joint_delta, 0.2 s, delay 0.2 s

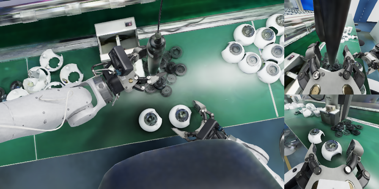R joints -129 -62 86 -120 -84 -22 -16, 274 -121 41, 74 66 -11, 67 -74 0, 102. L joints 164 62 -130 -101 2 0 49, 416 -58 184, 33 -94 0, -94 -33 4, 70. Camera 199 20 921, 18 -3 -98, -17 -98 0

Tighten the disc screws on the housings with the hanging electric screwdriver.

R520495488520494501497447 L491533512514475500513448
